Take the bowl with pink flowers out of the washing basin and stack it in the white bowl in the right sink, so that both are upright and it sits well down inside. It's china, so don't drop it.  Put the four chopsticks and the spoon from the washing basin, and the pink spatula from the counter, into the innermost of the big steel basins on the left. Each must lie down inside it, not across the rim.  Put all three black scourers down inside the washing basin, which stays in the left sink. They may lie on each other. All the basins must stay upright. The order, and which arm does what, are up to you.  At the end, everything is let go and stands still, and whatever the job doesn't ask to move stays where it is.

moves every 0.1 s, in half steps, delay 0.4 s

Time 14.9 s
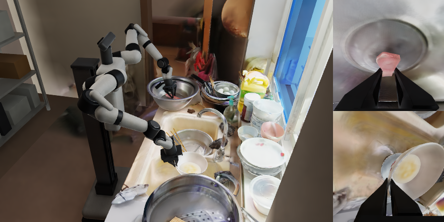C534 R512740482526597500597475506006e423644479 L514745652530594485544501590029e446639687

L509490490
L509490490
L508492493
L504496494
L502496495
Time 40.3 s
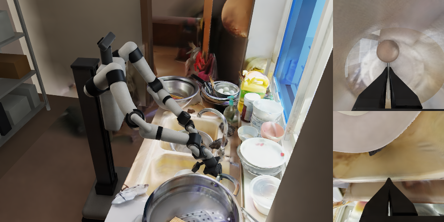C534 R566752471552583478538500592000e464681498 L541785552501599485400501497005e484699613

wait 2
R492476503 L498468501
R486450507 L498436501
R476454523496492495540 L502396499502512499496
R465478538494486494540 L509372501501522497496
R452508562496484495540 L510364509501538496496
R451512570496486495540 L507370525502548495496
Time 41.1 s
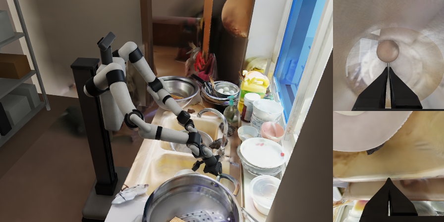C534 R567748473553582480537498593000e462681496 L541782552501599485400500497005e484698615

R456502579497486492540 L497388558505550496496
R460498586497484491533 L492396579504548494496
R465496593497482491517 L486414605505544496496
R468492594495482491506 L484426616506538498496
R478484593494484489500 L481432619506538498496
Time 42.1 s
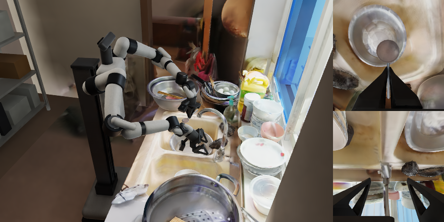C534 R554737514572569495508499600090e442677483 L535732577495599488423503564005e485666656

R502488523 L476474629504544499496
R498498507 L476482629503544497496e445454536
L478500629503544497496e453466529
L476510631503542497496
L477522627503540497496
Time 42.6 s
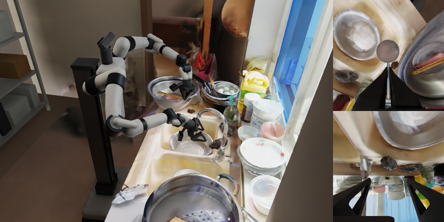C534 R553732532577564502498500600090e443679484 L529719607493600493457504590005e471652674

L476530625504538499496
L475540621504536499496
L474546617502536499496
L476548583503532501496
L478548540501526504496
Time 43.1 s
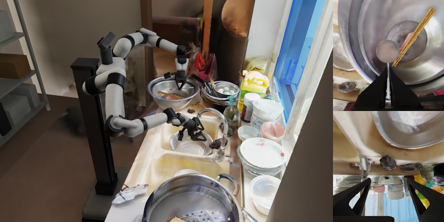C534 R553732532577564502498500600090e443679484 L522721639494600497498503600005e460647682

L485544512499526503496
L490540519500526500496
L488542515500522500496
L486548509501518502496e495530504
L487548500501516504496e500520500
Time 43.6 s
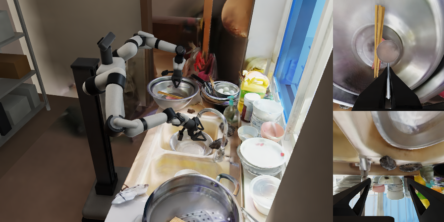C534 R553732532577564502498500600090e443679484 L519731660495600500527501596005e457654687

L500538494500514500496
L508530487497508497496
L505534490
L501522491497502499514
L504506494499502498514e503490497
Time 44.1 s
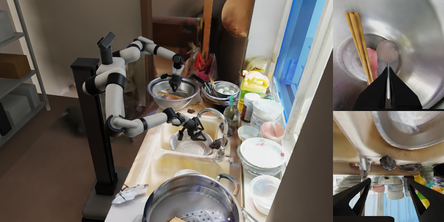C534 R553732532577564502498500600090e443679484 L516742665494600503543500590005e456663688

L505500496499500498511e504486499
L508494499
L511492500
L510494499
L504498499
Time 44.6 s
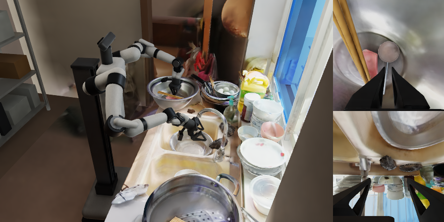C534 R553732532577564502498500600090e443679484 L516747663493600501545502589016e456667688

hold
hold
hold
hold
hold
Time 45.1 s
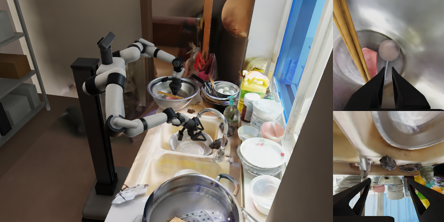C534 R553732532577564502498500600090e443679484 L517747663495600501545501589016e456666688

hold
hold
R525520500 L499472498
R551538499 L499444498
R567556504504498499500 L513424472
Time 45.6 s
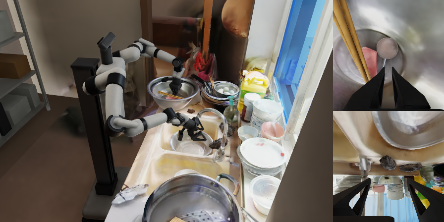C534 R553732532577564502498500600090e444679485 L517746663495600501545501589016e456665688

R572558513506496498500 L522424441
R560552515 L534434405e550454461
R550542516 L541440399e556442448
R539530516 L555432391499502492500
R534526511 L558428388499502490500
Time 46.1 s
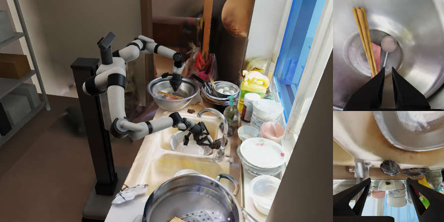C534 R562741530577564501498501600090e450686490 L518736660495600502544500590016e458659686

R520512510502500499460 L547440392500504494500
R511500507501500497460 L539450395
R505496507504500499460e508482499 L530460417
R503498503502500499460e508478497 L524468436
R505496496502500499460 L512484473
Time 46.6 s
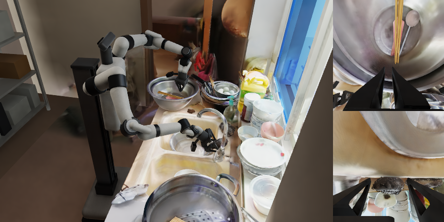C534 R572752531576565501497501600083e458692499 L526722635495600501544501590016e470647674

R504498492499500498460 L504498492e504490486
Le502492493
R497504503
L502498495
hold
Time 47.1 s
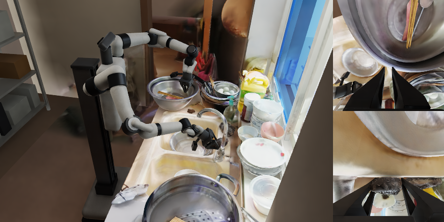C534 R573751533577564502497500600059e460690500 L532715620496600501545501589016e478641663

hold
hold
hold
hold
R502470499
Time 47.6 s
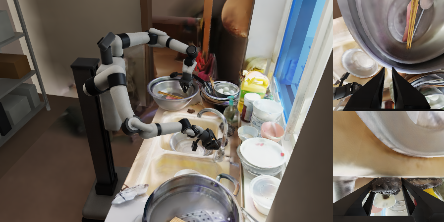C534 R573751532577564502497500600059e460690499 L531715620496600501545501589016e477640662

R502440499501500502490
R471470495500500517490
R440516493498502530490
R410554498495502540490
R396564513494500544490
R399546544498498541490
R400536559497500539490
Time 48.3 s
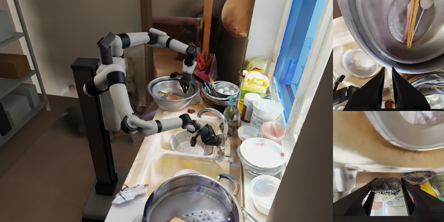C534 R569746533572570504496498600059e459685497 L531716620496600501545501589016e478640662

R429550551499500539490
R454574533498498541490
R479576514496500531490
R493558517500498519490
R503540514501498508490
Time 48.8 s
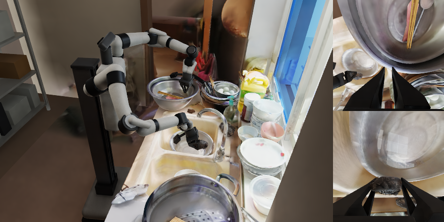C534 R544760541540592502498498600059e458684496 L531716620496600501545501589016e478640662

R503534509
R498520505500498500514
R497508503500498500514
R499502503500500500513
hold
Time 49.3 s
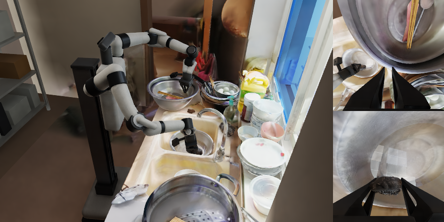C534 R540775543521598501498500600059e465689505 L532716620496600501545501589016e478640662

hold
hold
hold
hold
hold
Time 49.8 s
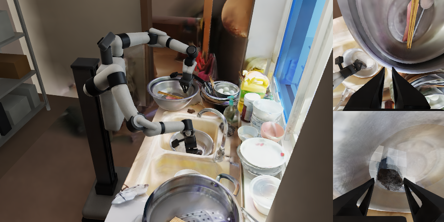C534 R540777543521598501498500600071e465691505 L532716620496600501545501589016e478640662

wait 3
R498468501
R494438500499502498500
R505414502501520485519
R516410497500538475519
R534422518500540477511
R554436532499538479500
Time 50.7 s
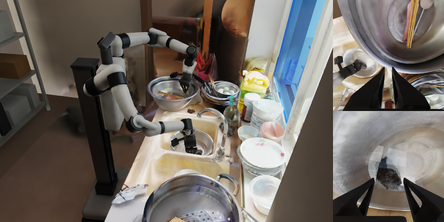C534 R539773545521598501498499600072e464690504 L532716620496600501545501589017e478640662

R576440552502534480500
R585436567503530480500
R593438565502532476500
R594438562501534474500
R587444560503532478500
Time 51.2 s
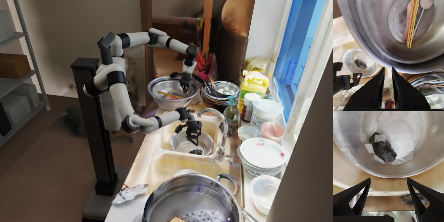C534 R549753549539592491529497596090e462687500 L532716620496600501545501589017e478640662

R579446557502530480500
R568452548500526483500
R558458545500524483500
R546468535502518487500
R537474527500514489500
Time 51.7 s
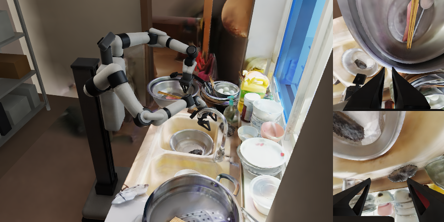C534 R572739564552582478554488583090e473691518 L532716620496600501545501589017e478640662

R522482514500508494500
R508492506
R504496501
R504496499
R504498499
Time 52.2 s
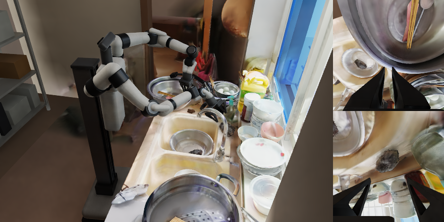C534 R584731572557576468566481572090e480689534 L531716620496600501545501589017e478640662

R502498499
hold
hold
hold
hold
hold
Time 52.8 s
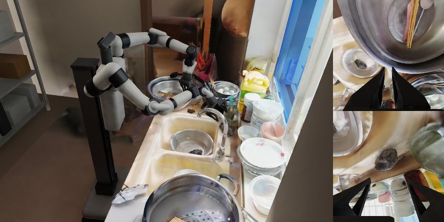C534 R584730572557576468567481572090e480688535 L531716620496600501545501589017e478640662

R509518497507506502500
R519538493511512507500
R520546491511512507500
R516544497508508506500
R516538497506506504500
R514540497504506505500
R512532498
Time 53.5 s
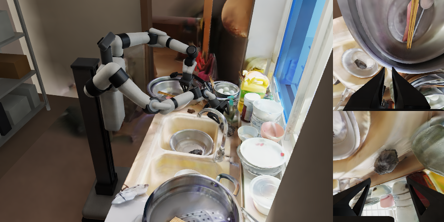C534 R587735570553579468571479567090e482687539 L531716620496600501545501589017e478640662

R509524501
R505520502
R504516501
R502516499
R503514503
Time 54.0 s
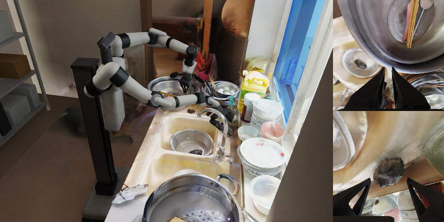C534 R591745567549582469576478562090e484684548 L531716620496600501545501589017e478640662

R500510506500498500460
R495510510501498502460
R494508506501498502460
R497506497500500500460
R497508497500500500460
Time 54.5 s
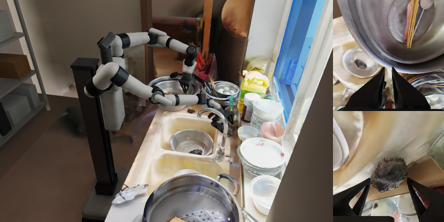C534 R593747566550581469575477562083e485681553 L531716620496600501545501589017e478640662

R496508495499500503460
R498504494
R496504501
R498504505
hold
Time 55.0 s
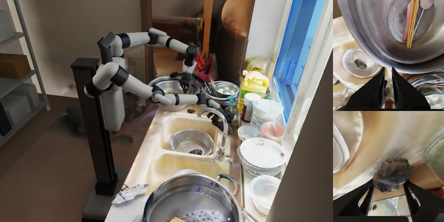C534 R593748567550581470575477562068e485680554 L531716620496600501545501589017e478640662

hold
hold
hold
hold
R494486500
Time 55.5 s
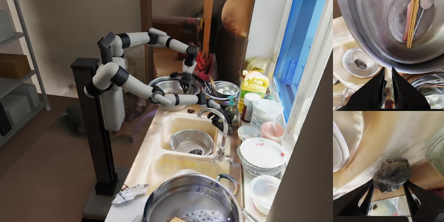C534 R593748567550581469575477563068e485680554 L531716620496600501545501589017e478640662

R490470501503500501490
R493458486
R501446468497506499490
R477464476503504503490
R449486488509502507490e482520396
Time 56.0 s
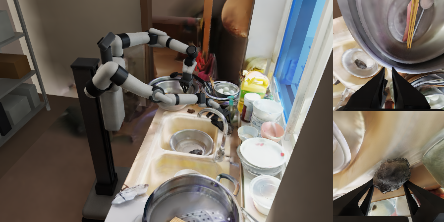C534 R591748571549583472574477564068e485679552 L531716620496600501545501589017e478640662

R429508478510504509490e474530390
R420522465510506511490
R402534469509504514490
R398530475510504511490
R387530480513504512490
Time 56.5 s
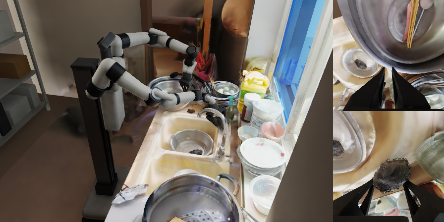C534 R582742571545587477575478562068e483675536 L531716620496600501545501589017e478640662

R379536477514504516490
R379544475512504517490
R382546478512504515490
R399564485517504517490e447532453
R418578489522504520490e449542465
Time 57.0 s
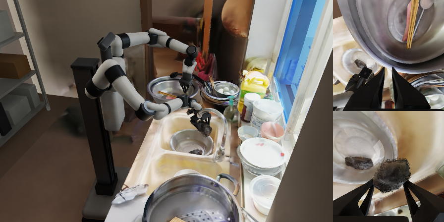C534 R555750567533593487579480558068e474680514 L531716620496600501545501589017e478640662

R456580488517504517490
R487572492510504511490
R509548501507502502490
R510532509
R505516509501500497514
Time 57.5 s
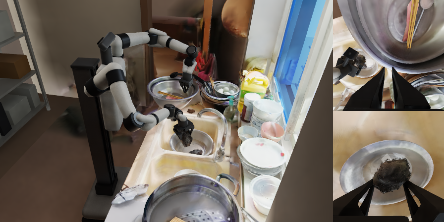C534 R528766564516599500583487554068e462686502 L531716620496600501545501589017e478640662

R510500503501500496514
R509494501501500496513
R508494499
R508494499
R508496499
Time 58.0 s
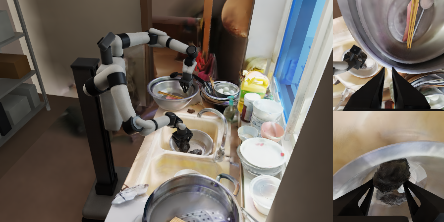C534 R527777564511599503584489552073e460692504 L531716620496600501545501589017e478640662

R507496502
R504496501
hold
hold
hold
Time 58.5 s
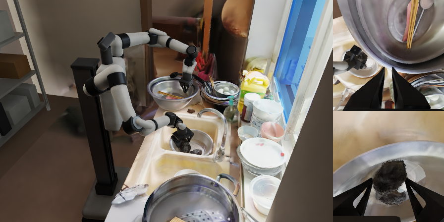C534 R527777564512599504584488553080e460692504 L531716620496600501545501589017e478640662

hold
hold
hold
hold
hold
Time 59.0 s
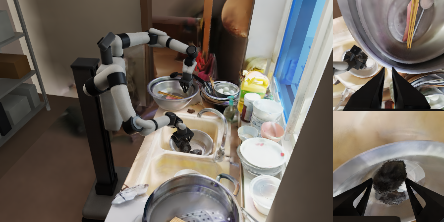C534 R528777564513599504584487552080e460692504 L531716620496600501545501589017e478640662

R497470499500502500508
R497438499500502500508
R494402494500510500505
R490386489499520503500
R493394456501526502469
R499412424500530500469
R505452382498530501482
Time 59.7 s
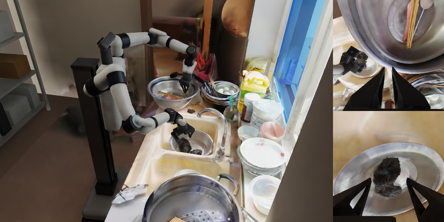C534 R528767565515599504585485551087e460688501 L531716620496600501545501589017e478640662

R505480369499526503500
R508500368499524503500
R509510370501524504500
R521512374501524504500e466498476
R529512371501526502500e475504483
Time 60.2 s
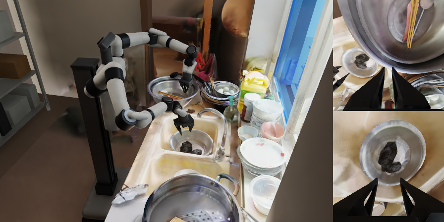C534 R529745549517598502594483530055e454676491 L531716620496600501545501589017e478640662

R529516379501524504500
R533516384502522506500
R547510388503520501500
R554506396504520501500
R548510413505516502500
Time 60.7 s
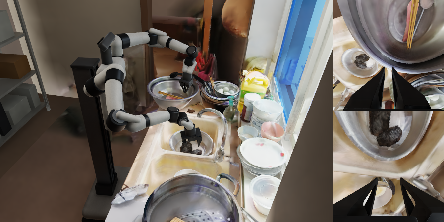C534 R537744516518598498598482509056e447672485 L531716620496600501545501589017e478640662

R544510421503512503500
R539504442503510501500
R533500455503508501500
R525504468503506503500
R524504470503506501500
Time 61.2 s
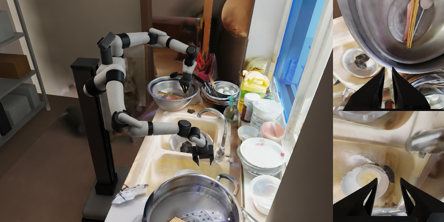C534 R550746487518598496598482491056e451675487 L531716620496600501545501589017e478640662

R520506472503506501500
R520506474503506501500
R514516485503508501500
R511526494503510501500
R505522502
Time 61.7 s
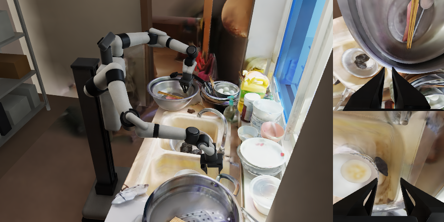C534 R557746474518598495597481483056e460677493 L531716620496600501545501589017e478640662

R502510506
R501502504
hold
hold
hold
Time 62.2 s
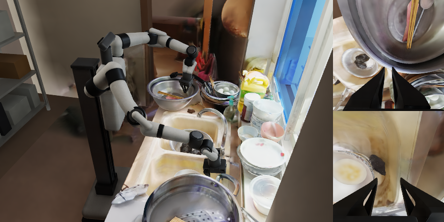C534 R560749470517598494595482476056e466678499 L531716620496600501545501589017e478640662

hold
hold
hold
R492508484491500499471
R486516467482500496471
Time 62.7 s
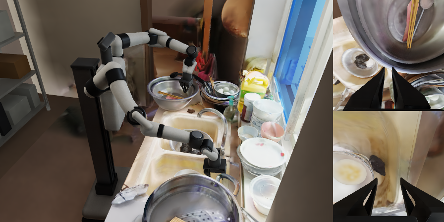C534 R560749470517598495596482476056e466678499 L531716620496600501545501589017e478640662

R481528458478502497483
R475538458478502499500
R482536472487502498500
R488532483
R493530487497500499500
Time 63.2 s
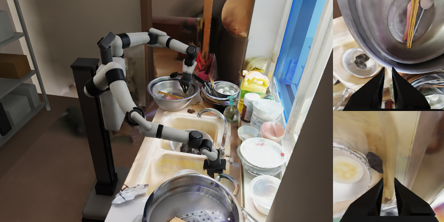C534 R561750467521597487595477479025e465678498 L531716620496600501545501589017e478640662

R495532491
R495534498498500501500
R497534499497500499500
R499522503
R497512503
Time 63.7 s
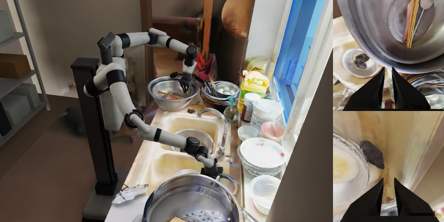C534 R558756460522595478594473480025e463681497 L531716620496600501545501589017e478640662

R496506501
R498504501
R498504501
R498504501
hold
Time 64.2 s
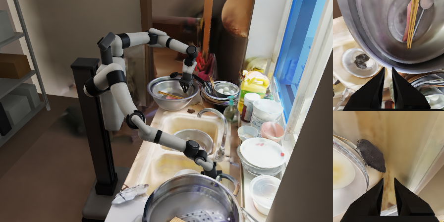C534 R558761459523594477594472480025e465683500 L531716620496600501545501589017e478640662

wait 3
R492504503495502510500
R489504504491502518500
R490500508490502520500
R496492508490500520500
R496494506490502519500
R495496510493502517500
R500498513497500510500
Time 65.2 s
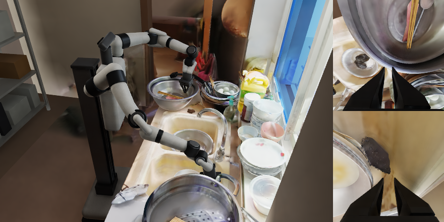C534 R555763459515595473596479481025e467683502 L531716620496600501545501589017e478640662

R503496509
R501496502
R500494500
R500494500
R501494497
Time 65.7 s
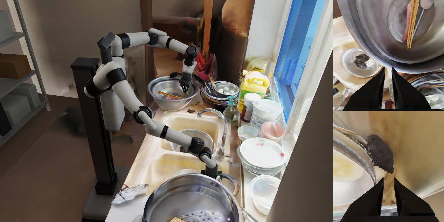C534 R554763460503594466598490481025e473682508 L531716620496600501545501589017e478640662

R501494496
hold
hold
hold
hold
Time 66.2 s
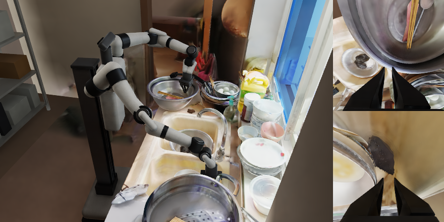C534 R554763461503594467598491481025e473682508 L531716620496600501545501589017e478640662

R501506502500500500505
R501510504500500500505
R501510508
R498520511
R497522510
R497520510
R498520511
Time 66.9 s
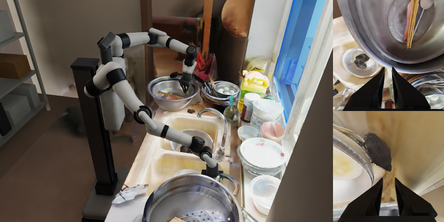C534 R555762460504594465597489480029e473682509 L531716620496600501545501589017e478640662

R497518510
R500516513
R501510510
R500506506
R499506504
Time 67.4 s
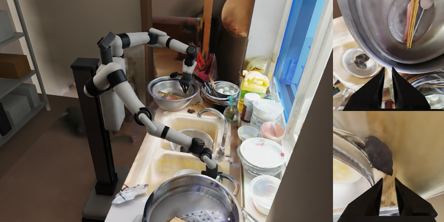C534 R554764460503594466597490480029e474685511 L531716620496600501545501589017e478640662

R499506503
R499506504
R498506505
hold
hold
